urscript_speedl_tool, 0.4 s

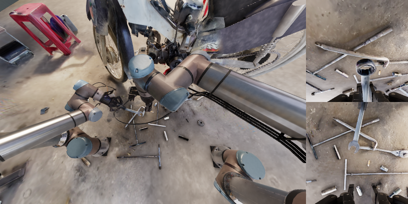R -44 489 201, 1 100 0, 12 0 99, 32. L -266 622 236, 67 70 -24, 34 0 94, 14. Camera 782, -5 91 41, 100 6 0

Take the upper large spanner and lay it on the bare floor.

speedl(in_tool([0.003, 0.000, 0.000, 0.00, 0.00, 0.00]), a=5) # right
rq_move(162) # right
speedl(in_tool([0.000, 0.000, 0.000, 0.00, 0.00, 0.00]), a=5) # left
rq_move(255) # left
